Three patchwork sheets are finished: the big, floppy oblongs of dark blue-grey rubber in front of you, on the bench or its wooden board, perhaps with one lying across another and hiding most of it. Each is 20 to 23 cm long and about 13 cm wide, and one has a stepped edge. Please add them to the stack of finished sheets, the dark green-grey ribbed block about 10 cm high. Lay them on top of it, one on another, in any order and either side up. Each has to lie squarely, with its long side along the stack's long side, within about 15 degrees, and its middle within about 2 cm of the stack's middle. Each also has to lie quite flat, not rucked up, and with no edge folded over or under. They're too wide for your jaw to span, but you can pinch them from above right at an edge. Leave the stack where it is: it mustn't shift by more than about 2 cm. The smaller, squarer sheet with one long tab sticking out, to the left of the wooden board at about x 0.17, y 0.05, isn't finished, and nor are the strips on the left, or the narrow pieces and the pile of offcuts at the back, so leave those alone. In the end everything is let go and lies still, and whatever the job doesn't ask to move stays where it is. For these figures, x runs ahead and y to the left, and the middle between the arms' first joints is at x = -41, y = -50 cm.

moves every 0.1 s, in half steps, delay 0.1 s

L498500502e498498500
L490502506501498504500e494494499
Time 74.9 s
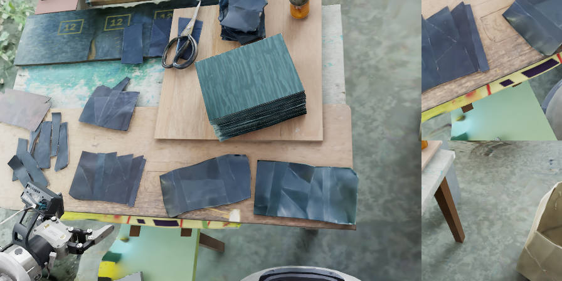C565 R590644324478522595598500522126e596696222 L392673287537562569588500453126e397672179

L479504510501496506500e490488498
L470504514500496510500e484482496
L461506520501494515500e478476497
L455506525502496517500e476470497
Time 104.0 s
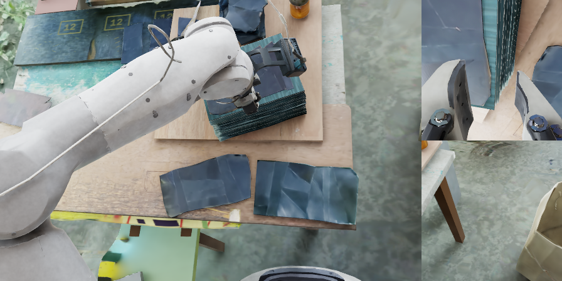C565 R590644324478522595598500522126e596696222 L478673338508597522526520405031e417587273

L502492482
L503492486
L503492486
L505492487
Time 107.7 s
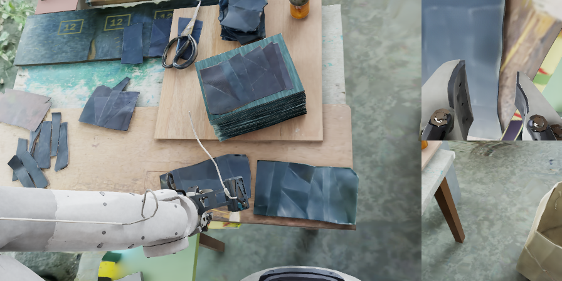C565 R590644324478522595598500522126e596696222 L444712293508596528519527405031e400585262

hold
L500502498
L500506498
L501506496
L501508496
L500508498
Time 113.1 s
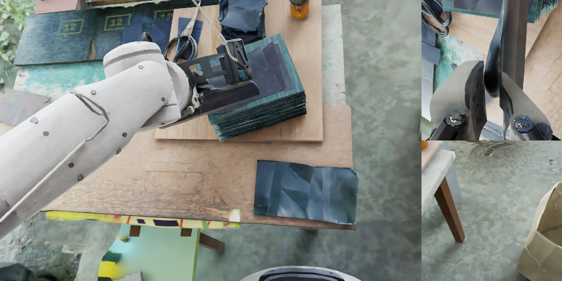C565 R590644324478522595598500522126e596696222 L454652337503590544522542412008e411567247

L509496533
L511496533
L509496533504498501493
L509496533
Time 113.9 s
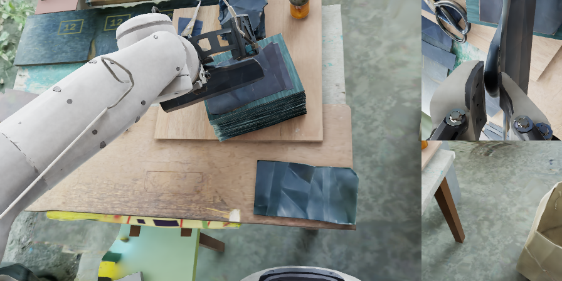C565 R590644324478522595598500522126e596696222 L457651348501589546522545413008e417569254

L511496533
L509498531
L509498533
L511498533504500501493
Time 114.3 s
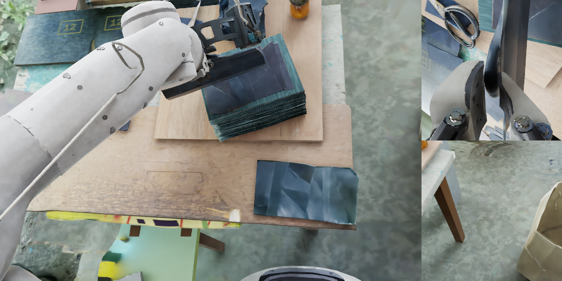C565 R590644324478522595598500522126e596696222 L458651354501588547522546414008e419570258

L511498533
L508498527
L508498527
L510498529502500500493
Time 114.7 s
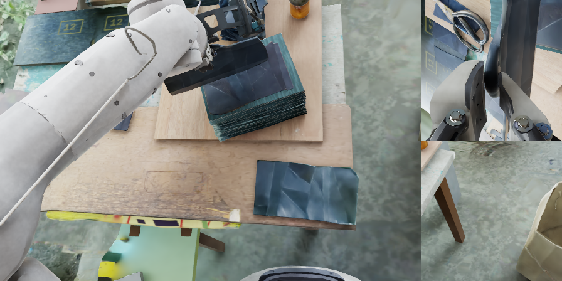C565 R590644324478522595598500522126e596696222 L460651360501587549522547415008e423572261

L511498531
L511500531504500501493
L511500533
L511500531
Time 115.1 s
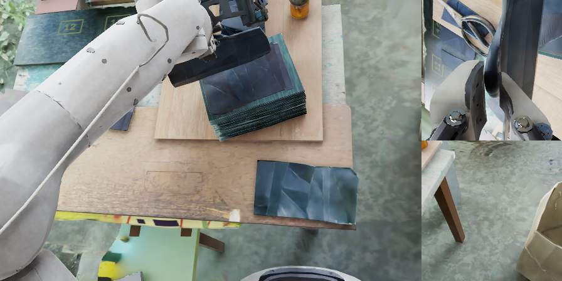C565 R590644324478522595598500522126e596696222 L461651365500587550522549415008e425574265

L511498533502500498493
L510498527
L508500527504498501493
L510500529
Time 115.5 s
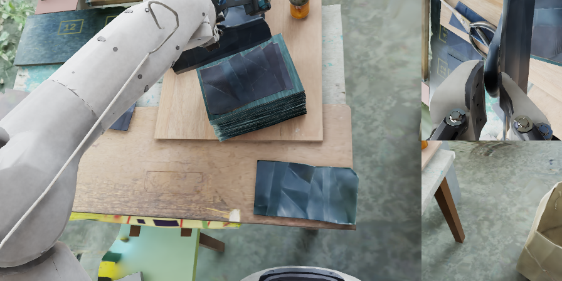C565 R590644324478522595598500522126e596696222 L462651371499586551522550416008e429577269

L509502531
L509500533
L509502533504500499493
L509502533
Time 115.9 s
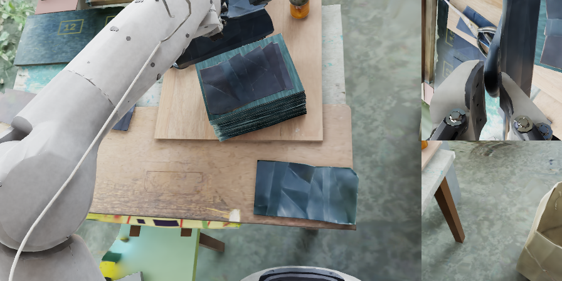C565 R590644324478522595598500522126e596696222 L464651376499585552523551417008e432580272

L507502530
L508500527
L507506524502500500493
L506512526
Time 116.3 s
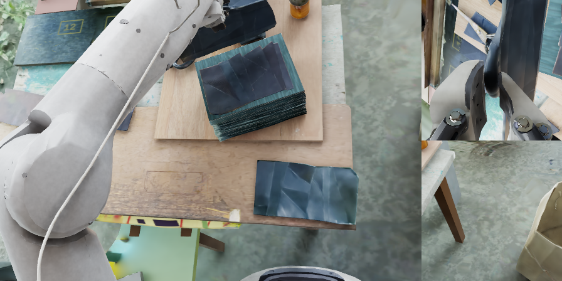C565 R590644324478522595598500522126e596696222 L464652382499585553523552417008e435585275

L506516526502500500493
L504516528
L504516528504500501493
L504516528
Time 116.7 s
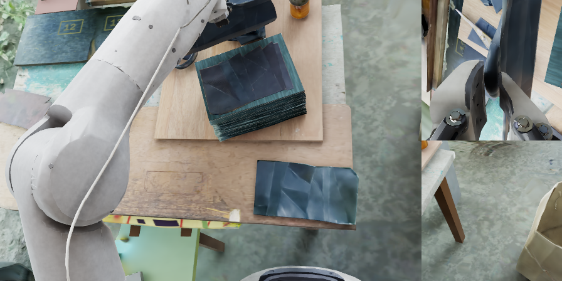C565 R590644324478522595598500522126e596696222 L465656387499584554522553418008e437589278

L504512519
L503516507498500500493
L503522497497500497493
L506528493495500497493
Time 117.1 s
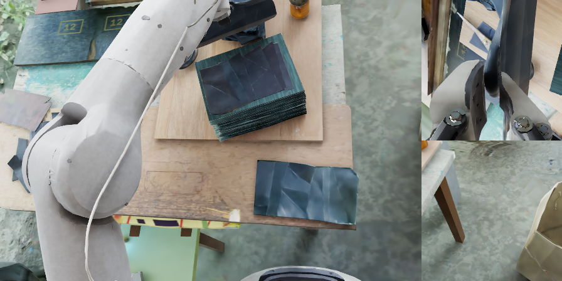C565 R590644324478522595598500522126e596696222 L465659387499585553523551417008e438592280

L504530491494500499493
L503522495
L507512487494500499493
L509508477491500496493
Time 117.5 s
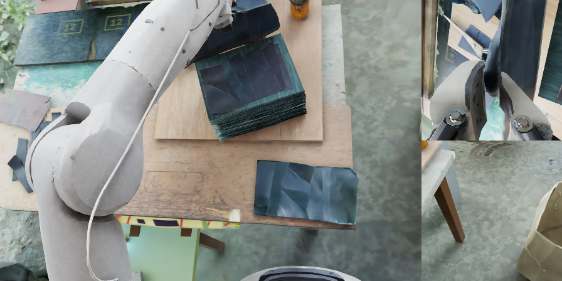C565 R590644324478522595598500522126e596696222 L466664385500587549524547415008e438592280

L510506474491500496493
L508504473491500496493
L510504474490502498493
L508504473490502498493
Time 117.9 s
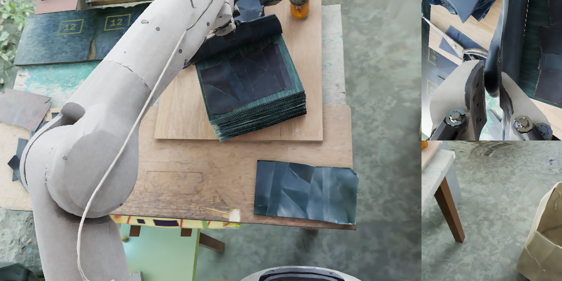C565 R590644324478522595598500522126e596696222 L468665379502591542524540412008e437591280

L508502481495500497493
L506502481495500497493
L508502475492500498493
L508502473492500498493
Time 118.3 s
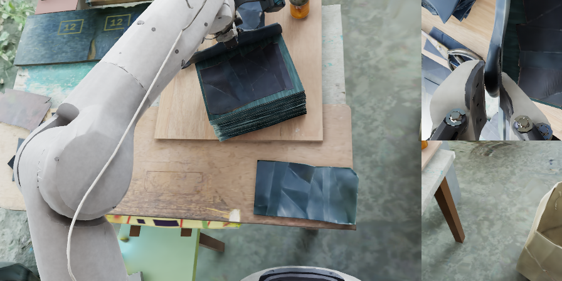C565 R590644324478522595598500522126e596696222 L469666374503593537525535410008e436590279

L510502474493500496493
L510504474493500496493
L510504474492500498493
L511504472492500498493
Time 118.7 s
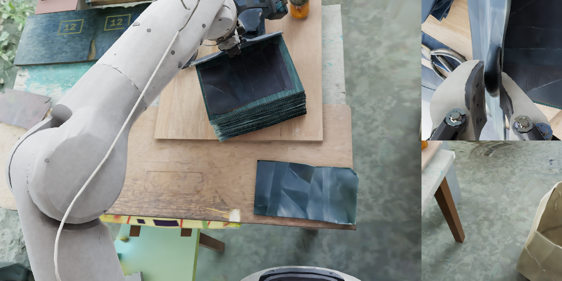C565 R590644324478522595598500522126e596696222 L470668368505595531526529408008e435588278

L508500481
L506504483497502497493
L506510481495500497493
L507512477495500497493
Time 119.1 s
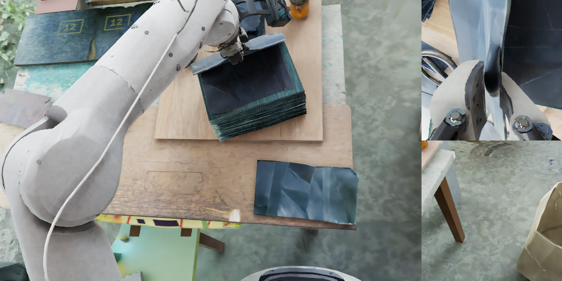C565 R590644324478522595598500522126e596696222 L471669364506596527526525407008e434587277

L510512476494500499493
L510512476
L510512476496500499493
L510512476495500497493
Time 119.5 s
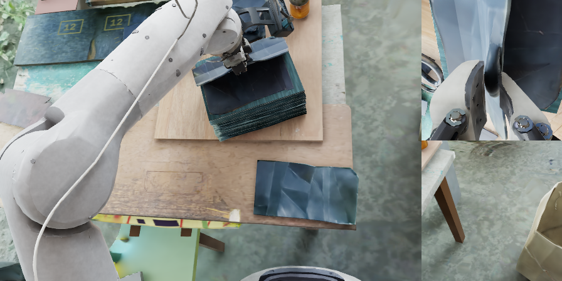C565 R590644324478522595598500522126e596696222 L473672359507597524526522406008e433586276

L506508485
L505512487
L507516485
L506518483
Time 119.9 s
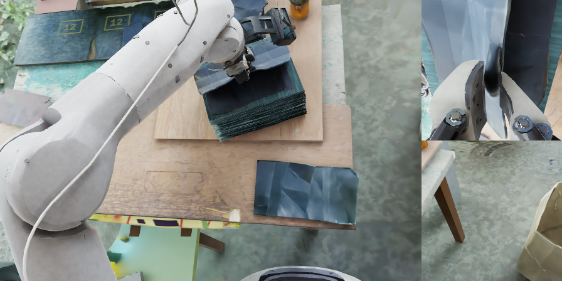C565 R590644324478522595598500522126e596696222 L474675355508597523527520406008e432586276

L506516485
L505514487
L505514489
L502512490
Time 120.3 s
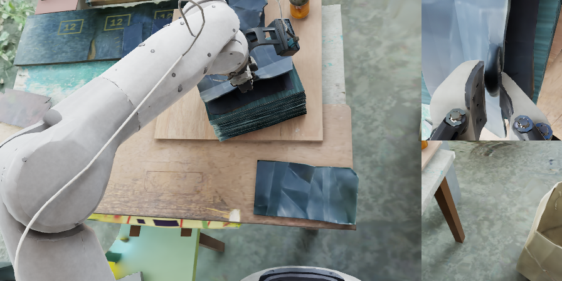C565 R590644324478522595598500522126e596696222 L475678352508597523527520406008e431585275

L502510490
L504508493
L504508493
L503506497
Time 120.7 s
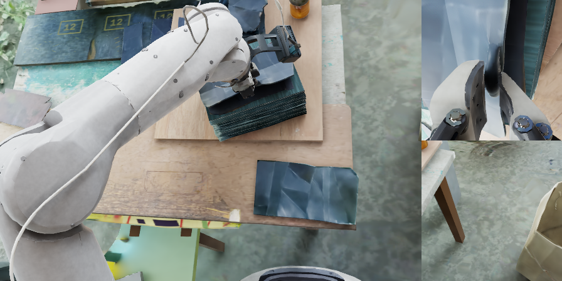C565 R590644324478522595598500522126e596696222 L475680351508597523527520406008e431585275

L503506497
L502506498
L501508496
L500508498
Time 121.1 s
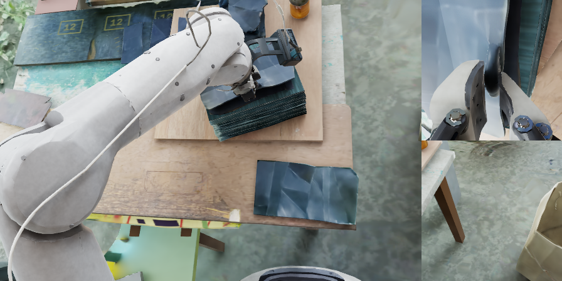C565 R590644324478522595598500522126e596696222 L475681350508597523527520406008e431585275

L503508497
L502508498
L503510497
L503510497
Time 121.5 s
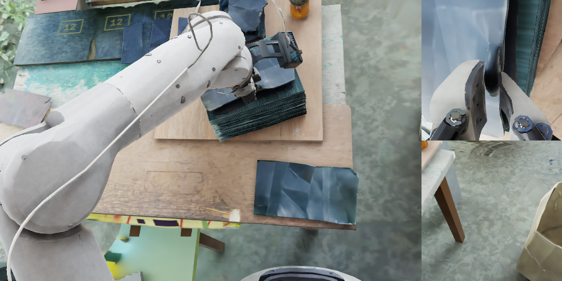C565 R590644324478522595598500522126e596696222 L475683349508597523527520406008e431585275

L503510497
L501508496
L501510496
L503510497
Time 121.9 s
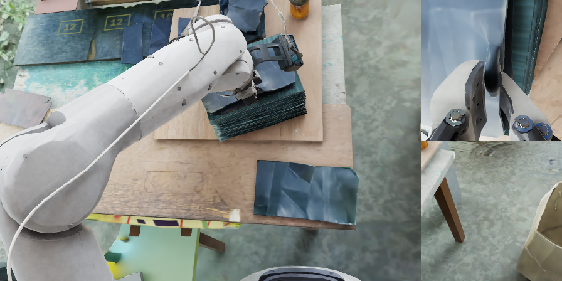C565 R590644324478522595598500522126e596696222 L475684349508597523527520406008e431585275

L503508497
L502506498
L502504500
hold
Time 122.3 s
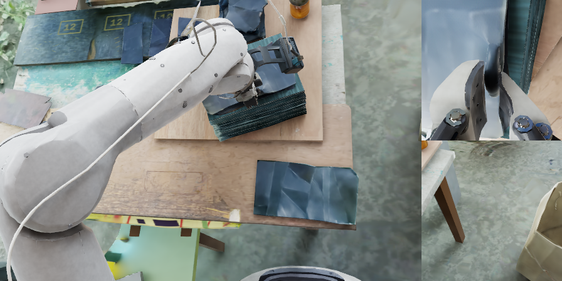C565 R590644324478522595598500522126e596696222 L476685348508597523527520406008e431585275

hold
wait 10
L500500500500500500518
L500500500500500500518
L498500500500500500514
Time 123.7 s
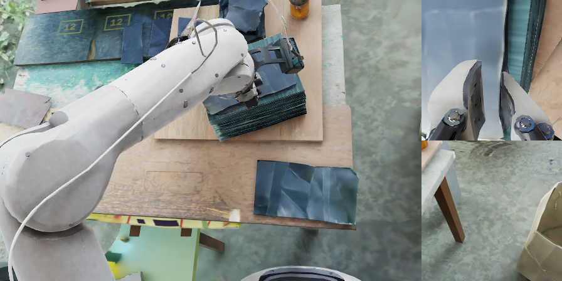C565 R590644324478522595598500522126e596696222 L476685348508597523527520406022e431586276

hold
hold
hold
hold
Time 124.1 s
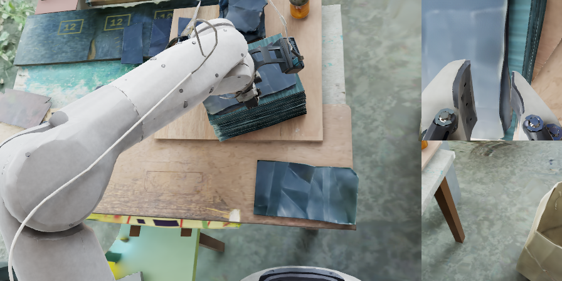C565 R590644324478522595598500522126e596696222 L476685348508597523527520406025e431585275

L500478498500500500507
L500456498500500500507
L509436469
L518430440
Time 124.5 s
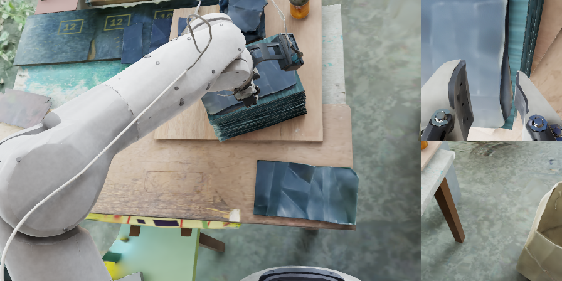C565 R590644324478522595598500522126e596696222 L476676344508597523527520406031e430581272

L518452449
L510478474
L502492484
L504492484
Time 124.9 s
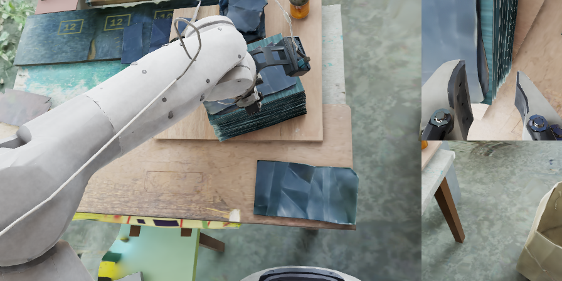C565 R590644324478522595598500522126e596696222 L478672338508597523527520406031e428576267

L505492487
L505492487
L503494488
L502494490
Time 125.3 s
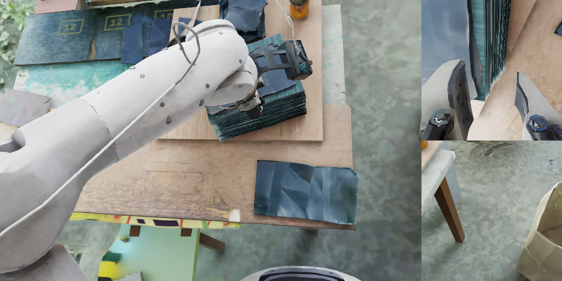C565 R590644324478522595598500522126e596696222 L479671336508597523527520406031e428575266

L502494490
L502494492
L502496492
L504496493
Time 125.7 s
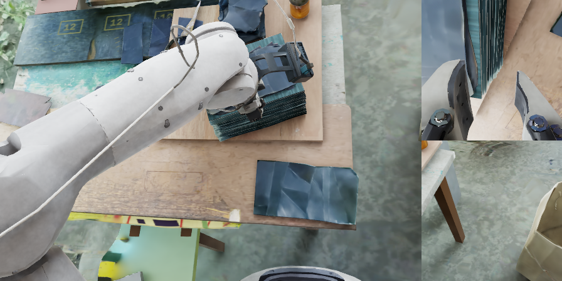C565 R590644324478522595598500522126e596696222 L479670335508597523527520406031e427574265

L504496493
L502494492
L502494490
L502494492
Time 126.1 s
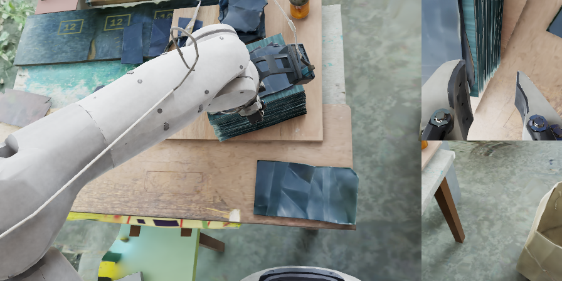C565 R590644324478522595598500522126e596696222 L479669333508597523527520406031e427574264

L504496493
L502496492
L502496492
L501496494
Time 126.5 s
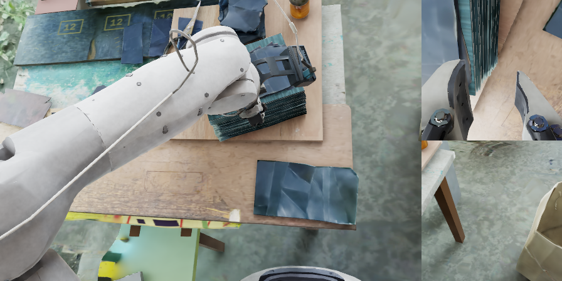C565 R590644324478522595598500522126e596696222 L480669332508597523527520406031e427573264

L503498497
hold
hold
L502514492499502504500e503504505
L504554472498508510500e506514518
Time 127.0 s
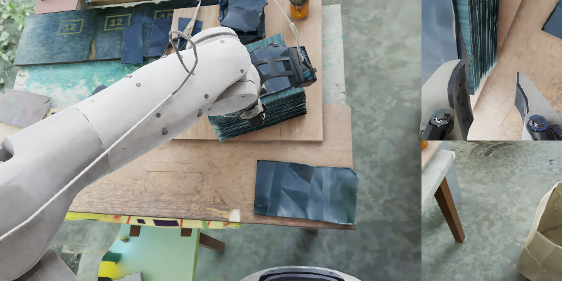C565 R590644324478522595598500522126e596696222 L480669332507597523526521406031e427574265

L512606439497516514500e510530535
L524642405497524514500e514544546
L535650375497534512500e519556553
L548640353499540504500e519562553
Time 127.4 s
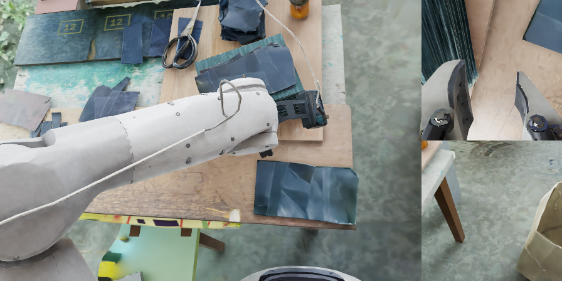C565 R590644324478522595598500522126e596696222 L485696314503597526506526404031e430583273

L557616341497542493500e517564549
L557586341494538488500e515560540
L549554368495530487500e511550531
L533528411496520489500e506532518
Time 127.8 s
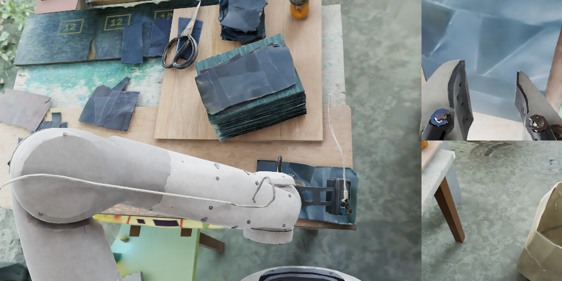C565 R590644324478522595598500522126e596696222 L496711288516596523485526405031e432592280

L511510460497508495500e503514507
L503502488
hold
hold
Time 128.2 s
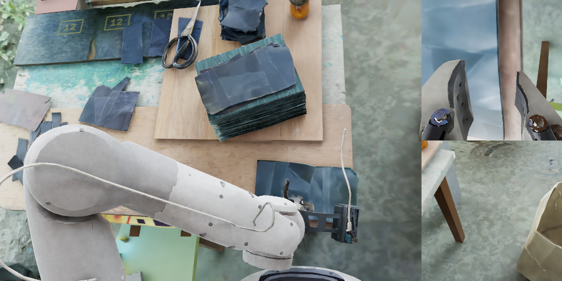C565 R590644324478522595598500522126e596696222 L497712285518596522483525405031e433594281

hold
L502504498500500500494
L502508500500500500494
L502508502
L499506504
L500508502
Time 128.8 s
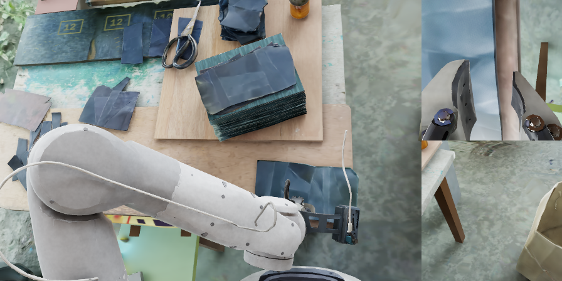C565 R590644324478522595598500522126e596696222 L497713284518596522483525405026e433595282

L500508502
L500508502
L499508504
L499510504
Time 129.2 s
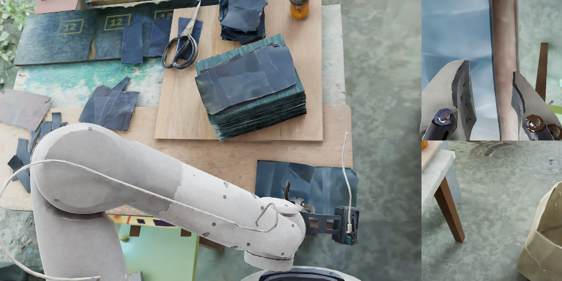C565 R590644324478522595598500522126e596696222 L497715284518596522483525405026e434596282

L500510502
L500508502
L500508502
L500500500
